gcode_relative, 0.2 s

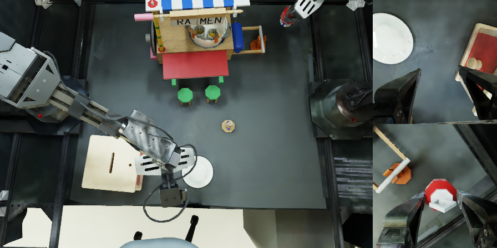R 300 -300 110, 21 26 -94, 80 -60 1, 47. L -190 96 84, -8 9 -99, -21 97 11, 59. Camera -239 26 818, 22 1 -97, 2 -100 -1

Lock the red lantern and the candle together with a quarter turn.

T1 G91 G1 X-24.3 Y13.5 Z7.0 A0.0 B0.2 C2.7 S36.9
T2 G91 G1 X4.3 Y-6.3 Z-0.7 A-3.4 B0.5 C4.3 S59.6
